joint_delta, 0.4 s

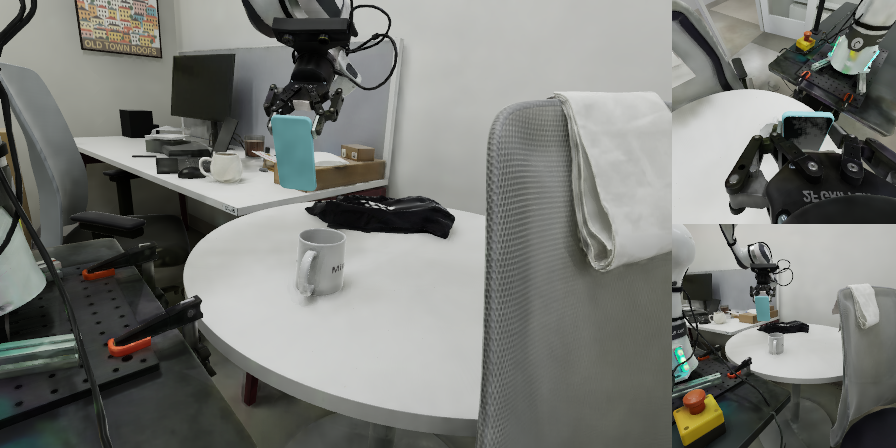R joints 27 23 -14 -107 -13 86 -20, 435 31 260, -59 -44 -68, -60 80 0, 72. Camera 71 -529 322, 61 73 -32, 78 -63 6

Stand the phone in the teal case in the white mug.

R484657489639445382452460
